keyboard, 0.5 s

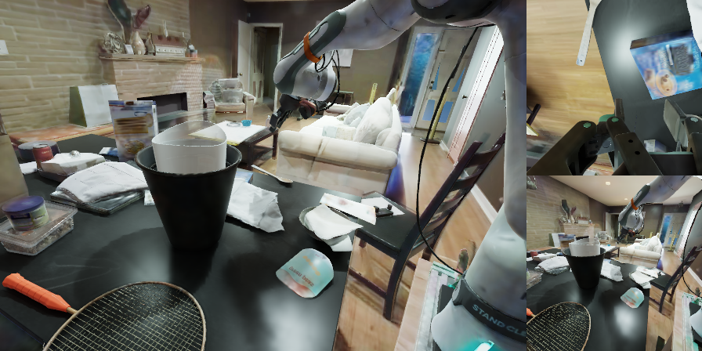R 62 236 976, -31 84 44, -56 22 -80, 42. Camera 522, 2 41 91, 100 -6 0

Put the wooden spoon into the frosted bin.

> d44 f108 w57 i1 e11 j12 x1
